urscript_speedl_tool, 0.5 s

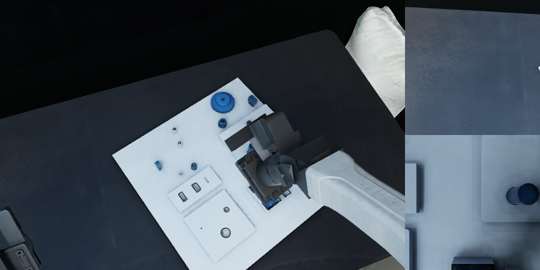R 142 717 234, -20 94 27, 80 0 60, 29. L -293 547 79, -26 69 67, 93 -2 38, 74. Camera 755, 1 89 46, 100 -1 0

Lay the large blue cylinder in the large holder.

speedl(in_tool([0.002, 0.000, -0.001, 0.00, 0.00, 0.00]), a=5) # right
rq_move(105) # right
speedl(in_tool([0.000, 0.000, 0.000, 0.00, 0.00, 0.00]), a=5) # left
rq_move(1) # left
